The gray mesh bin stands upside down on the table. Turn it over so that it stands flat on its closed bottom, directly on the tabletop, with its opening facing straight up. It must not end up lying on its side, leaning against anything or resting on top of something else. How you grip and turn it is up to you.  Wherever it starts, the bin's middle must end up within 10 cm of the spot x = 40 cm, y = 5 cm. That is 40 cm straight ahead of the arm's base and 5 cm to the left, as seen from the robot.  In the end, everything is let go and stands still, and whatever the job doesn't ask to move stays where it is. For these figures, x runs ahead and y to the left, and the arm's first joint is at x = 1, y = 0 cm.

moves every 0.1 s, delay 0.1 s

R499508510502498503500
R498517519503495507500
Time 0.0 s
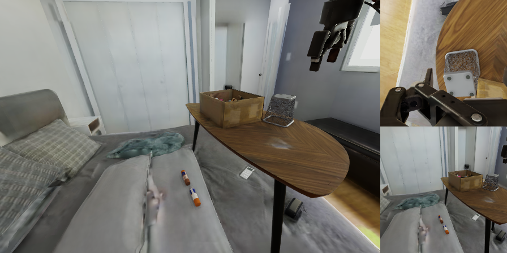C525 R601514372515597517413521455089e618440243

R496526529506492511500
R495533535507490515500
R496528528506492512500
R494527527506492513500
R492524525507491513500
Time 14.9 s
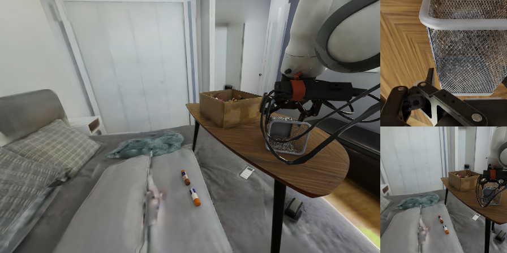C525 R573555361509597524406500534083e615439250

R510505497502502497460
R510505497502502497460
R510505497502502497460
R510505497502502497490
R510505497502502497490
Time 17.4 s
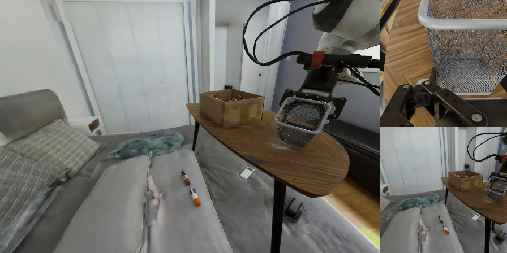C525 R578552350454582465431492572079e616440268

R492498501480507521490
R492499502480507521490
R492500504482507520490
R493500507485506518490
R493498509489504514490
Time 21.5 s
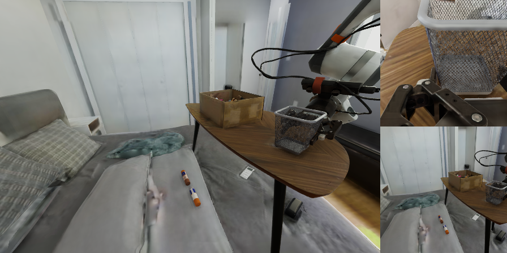C525 R576560348423541451446500584079e610449298

R500505501500500499514
R500505501500500499511
R500505501500500499511
R500505501500500499505
R500504501
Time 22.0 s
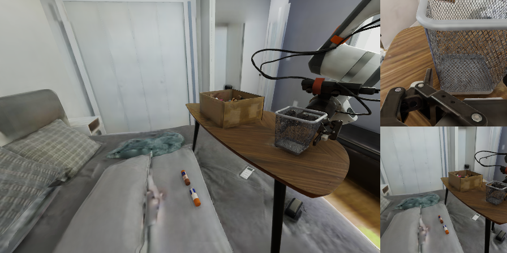C525 R576560348423540451446500584090e610449298

R499503501
R499502501
R499502501
R500502501
R500502501
R501502501
R509499506
R517497511
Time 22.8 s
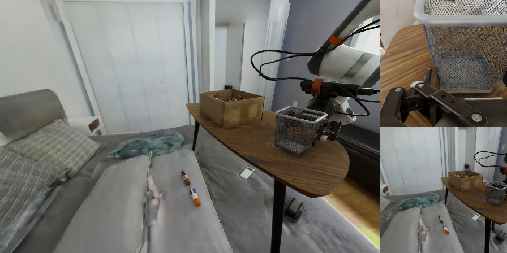C525 R576561349423541451446500584090e610450299

R528490517
R536483520
R538479518
R539467517498498501500
R539456516497497501500
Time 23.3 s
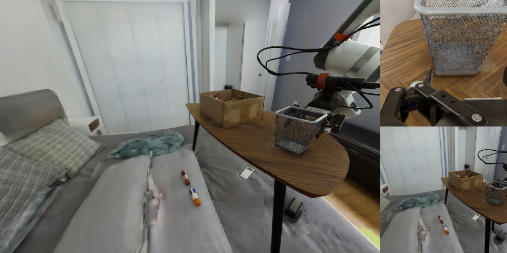C525 R584557356422542454448498586090e611451301

R532452511497497500500
R526453508497497499500
R517467501497498498500
R510479496496498498500
R506488492496498498500
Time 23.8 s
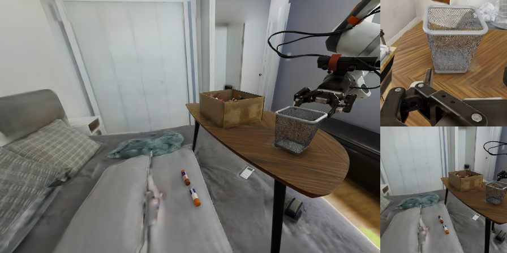C525 R593544362422541454448497585090e614451301

R505492491496498499500
R505493491496498499500
R505493491496498499500
R505493491497499499500
R505493492497499498500
R505493492497499498500
R505493492497499498500
R505493492497499498500
R505493492497499498500
R504493493497499499500
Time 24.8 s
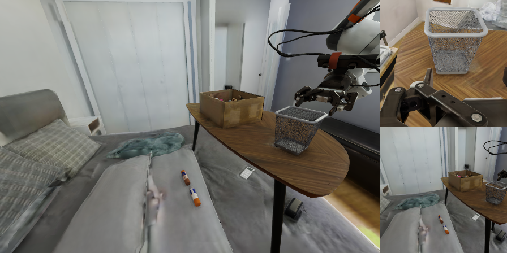C525 R593543362422541453447498585090e614451301

R503493495
R502496497
R501498498
R500499498
R500499498
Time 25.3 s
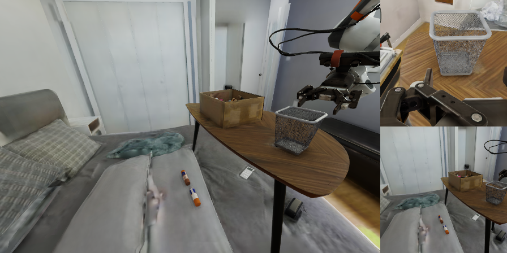C525 R594542361423541452447500585090e615450300

R499499498
R499499498
R499499498
R499499498
R499499498
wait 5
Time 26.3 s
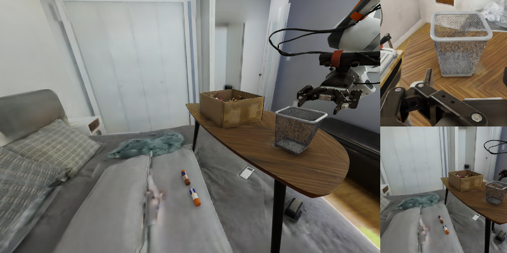C525 R594542360423541451447500585090e615450300

hold
hold
hold
hold
hold
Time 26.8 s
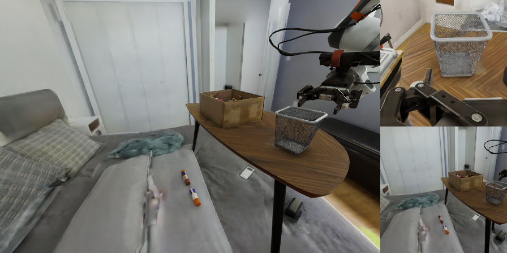C525 R594542360423541451447500585090e615450300

hold
hold
hold
hold
hold
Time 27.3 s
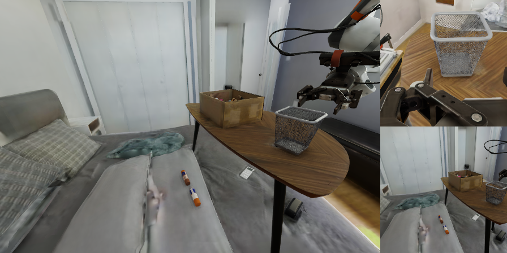C525 R594542360423541451447500585090e615450300

done
